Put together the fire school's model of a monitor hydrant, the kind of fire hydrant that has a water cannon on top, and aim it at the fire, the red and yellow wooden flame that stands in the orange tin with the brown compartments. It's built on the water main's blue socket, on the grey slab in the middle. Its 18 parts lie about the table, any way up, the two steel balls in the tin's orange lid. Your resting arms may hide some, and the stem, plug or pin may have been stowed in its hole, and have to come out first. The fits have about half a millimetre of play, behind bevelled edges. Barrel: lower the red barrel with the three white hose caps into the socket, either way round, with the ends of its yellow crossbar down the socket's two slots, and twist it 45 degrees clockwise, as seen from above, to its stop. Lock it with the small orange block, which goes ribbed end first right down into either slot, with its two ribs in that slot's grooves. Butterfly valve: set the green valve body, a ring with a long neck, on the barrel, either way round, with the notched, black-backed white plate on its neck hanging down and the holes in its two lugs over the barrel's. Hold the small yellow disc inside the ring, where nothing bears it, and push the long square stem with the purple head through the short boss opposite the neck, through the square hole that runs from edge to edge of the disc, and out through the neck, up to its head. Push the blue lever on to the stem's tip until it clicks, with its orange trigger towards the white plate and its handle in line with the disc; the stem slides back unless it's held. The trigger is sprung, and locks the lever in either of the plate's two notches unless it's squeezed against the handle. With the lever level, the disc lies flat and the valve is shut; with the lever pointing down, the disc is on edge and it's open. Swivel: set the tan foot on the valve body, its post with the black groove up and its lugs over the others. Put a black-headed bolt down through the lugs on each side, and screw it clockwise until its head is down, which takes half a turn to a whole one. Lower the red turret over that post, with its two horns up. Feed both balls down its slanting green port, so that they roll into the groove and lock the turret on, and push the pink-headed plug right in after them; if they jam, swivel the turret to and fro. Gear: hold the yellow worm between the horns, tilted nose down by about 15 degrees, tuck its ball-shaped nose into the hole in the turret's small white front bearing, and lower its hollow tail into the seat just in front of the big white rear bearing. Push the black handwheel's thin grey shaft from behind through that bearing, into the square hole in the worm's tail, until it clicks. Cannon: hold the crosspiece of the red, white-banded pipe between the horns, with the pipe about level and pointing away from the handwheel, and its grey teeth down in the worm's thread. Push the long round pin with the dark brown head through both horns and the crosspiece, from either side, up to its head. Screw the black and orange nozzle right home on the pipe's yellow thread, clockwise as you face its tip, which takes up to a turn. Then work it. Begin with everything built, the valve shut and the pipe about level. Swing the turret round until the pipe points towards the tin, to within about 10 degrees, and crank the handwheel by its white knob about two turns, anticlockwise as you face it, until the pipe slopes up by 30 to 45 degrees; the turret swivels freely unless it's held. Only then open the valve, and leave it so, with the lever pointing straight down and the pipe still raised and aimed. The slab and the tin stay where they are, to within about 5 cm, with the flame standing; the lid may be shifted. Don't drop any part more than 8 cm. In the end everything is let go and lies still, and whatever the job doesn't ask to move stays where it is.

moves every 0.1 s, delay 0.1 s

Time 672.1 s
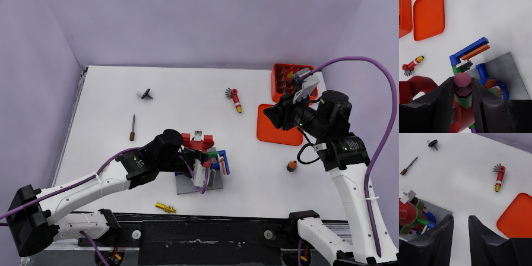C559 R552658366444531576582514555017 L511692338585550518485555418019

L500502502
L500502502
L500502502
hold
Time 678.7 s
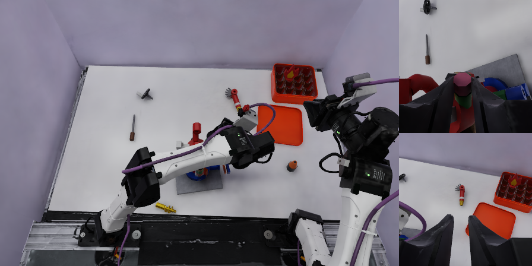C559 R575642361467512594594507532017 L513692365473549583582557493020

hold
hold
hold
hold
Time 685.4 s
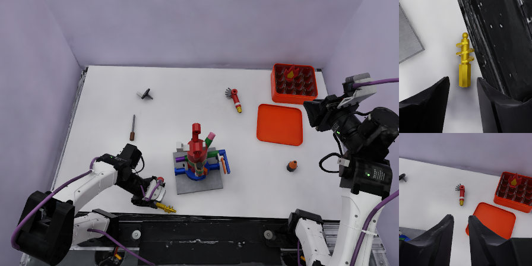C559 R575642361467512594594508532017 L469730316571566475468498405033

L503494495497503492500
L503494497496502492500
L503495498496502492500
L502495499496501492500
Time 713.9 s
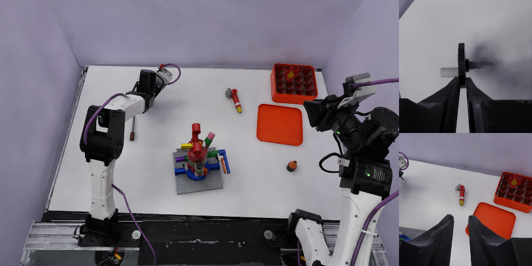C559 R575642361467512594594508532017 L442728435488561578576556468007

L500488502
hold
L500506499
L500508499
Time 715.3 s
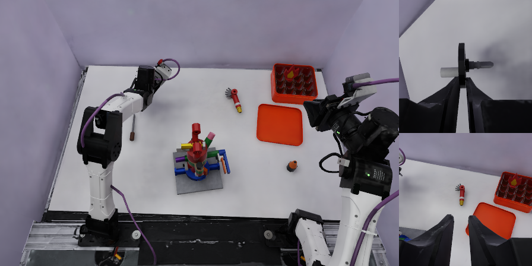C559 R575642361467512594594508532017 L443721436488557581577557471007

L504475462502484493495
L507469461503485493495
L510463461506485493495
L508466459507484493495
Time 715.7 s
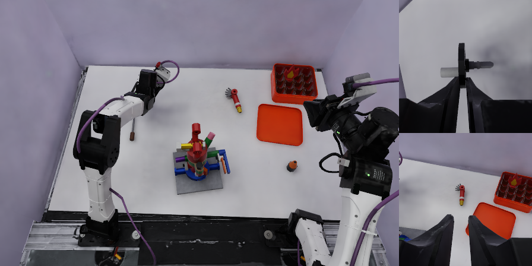C559 R575642361467512594594508532017 L443718427482558579582553479007

L506474453505483493495
L506477451505484493495
L506477451506484493495
L505477451506485493495
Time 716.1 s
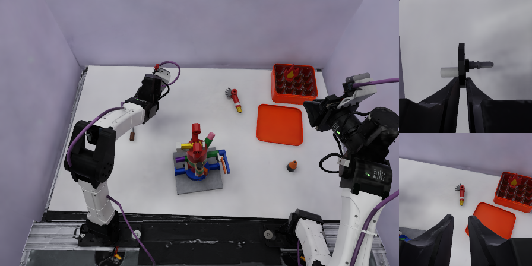C559 R575642361467512594594508532017 L447712415477556580587549491007

L505478450507485493495
L505479450508486493495
L504482450508486494495
L504483450508488494495
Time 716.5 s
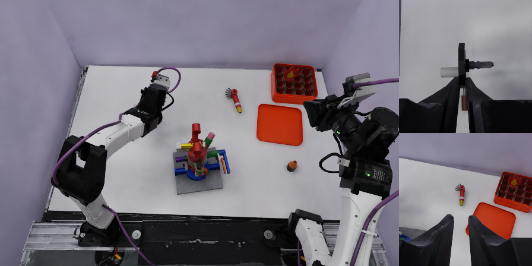C559 R575642361467512594594508532017 L450707403473552581590544501007

L503484450508489494495
L503484450508489494495
L503485450508491494495
L503485451509492494495
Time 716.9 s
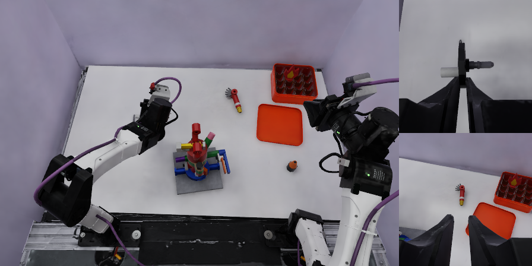C559 R575642361467512594594508532017 L453702389472548583592537510007

L502488450508493494495
L502489450508494494495
L503489451509495494495
L502491451509496494495
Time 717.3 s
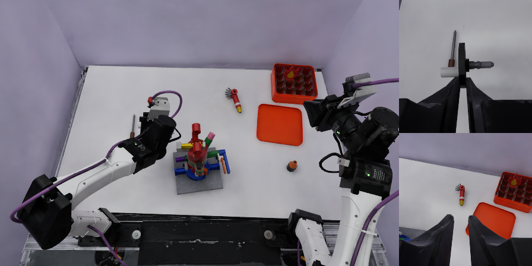C559 R575642361467512594594508532017 L459697374476542588596526514007

L502491452509498494495
L502491454509500493495
L501492458509500494495
L496496471507498497495
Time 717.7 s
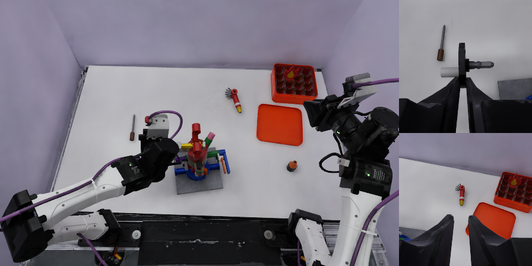C559 R575642361467512594594508532017 L464694361484536592598516511007

L496496477506497497495
L495497481506497497495
L498496480507498496495
L497495481507499496495
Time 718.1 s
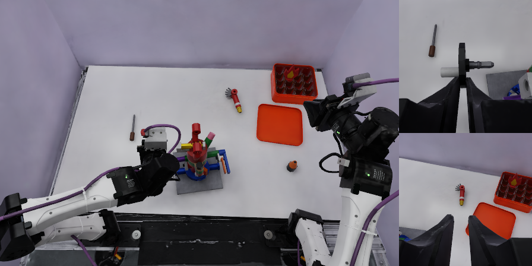C559 R575642361467512594594508532017 L467691353491531595600506507007

L494496487506497499495
L494499491504497501495
L495501493503497503495
L497502494503498503495
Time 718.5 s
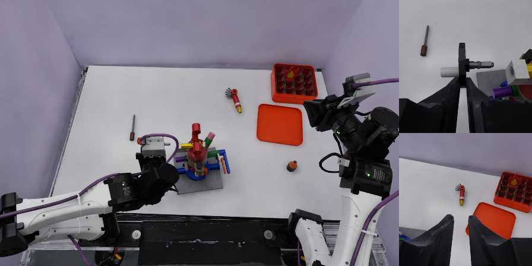C559 R575642361467512594594508532017 L469690349495527596600499505007

L498503493503498504495
L499503493503498504495
L499502494503498504495
L496502496502498504495
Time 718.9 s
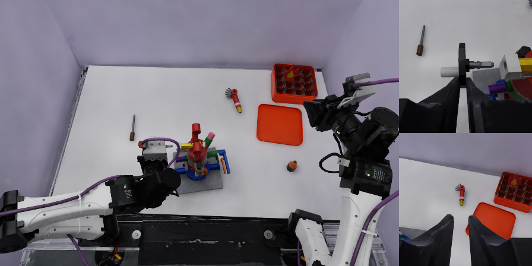C559 R575642361467512594594508532017 L471690347497525597600498503007

L494501498502497504495
L492501499502497505495
L492501499502497505495
L492501499502497505495
L492501499502497505495
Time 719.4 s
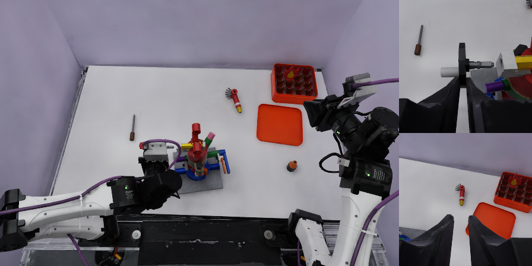C559 R575642361467512594594508532017 L472690347498525597600497503007

L493502499501497504495
L495502499501498504495
L497502499500499503495
L498501499
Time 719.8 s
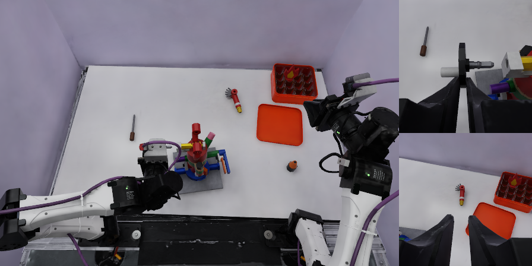C559 R575642361467512594594508532017 L471690346495523597600500505007

hold
hold
hold
hold
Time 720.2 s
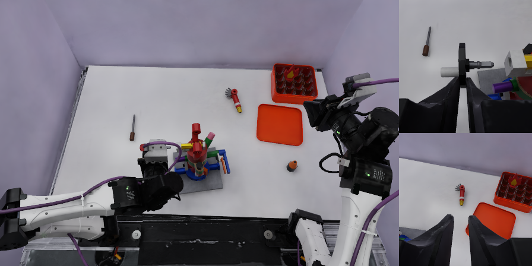C559 R575642361467512594594508532017 L470690346494523597600502506007

hold
L504498500501499498495
L506497500501499498495
L508496500
L510494501
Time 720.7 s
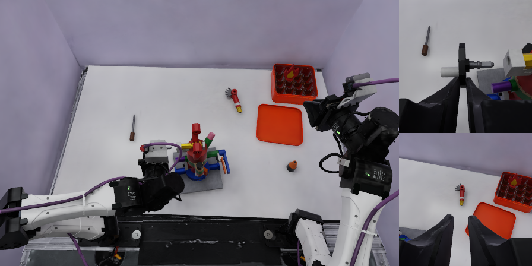C559 R575642361467512594594508532017 L470691346494523597600501506007

L509491501502499497495
L507490501502499497495
L505491501502499497495
L504491502502499497495
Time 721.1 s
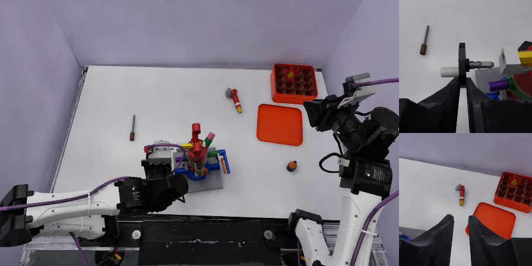C559 R575642361467512594594508532017 L472692346494523597600502506007

L503491502501499497495
L504491501501500497495
L504492501
L502495501
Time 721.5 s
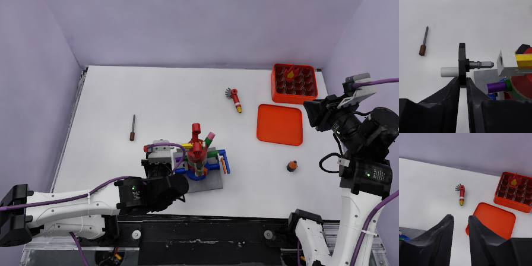C559 R575642361467512594594508532017 L473690346494523597600501506007

L501498501
hold
hold
hold
hold
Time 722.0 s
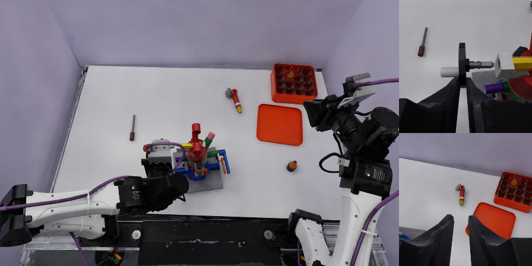C559 R575642361467512594594508532017 L473690346494522597600499506007

hold
hold
hold
L500500500
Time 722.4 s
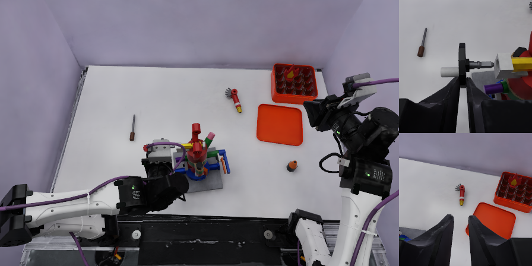C559 R575642361467512594594508532017 L473689346494522597600500506007

L501499499500499500495
L503500499
L504500500
L504503499499500500495
L503504499
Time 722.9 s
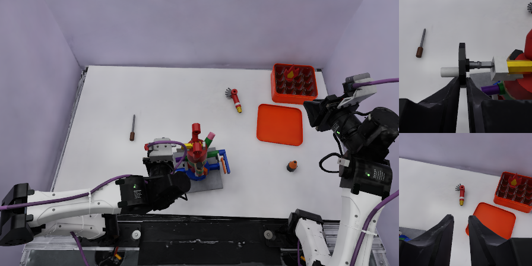C559 R575642361467512594594508532017 L474688347494522597600499507007

L505503498
L507503498
L507503498
L504502498
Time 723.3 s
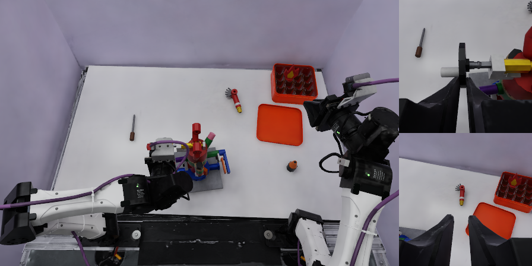C559 R575642361467512594594508532017 L476689347494522597600499507007

L502502498
L501502498
L501502498
L501502498
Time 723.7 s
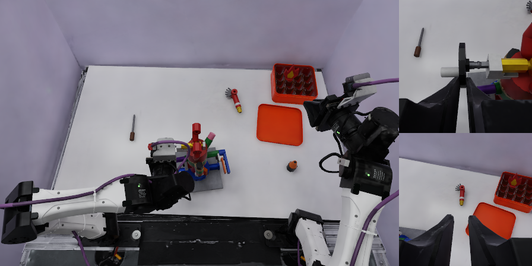C559 R575642361467512594594508532017 L476689347494522597600499507007

L501501498
L500501499
hold
hold
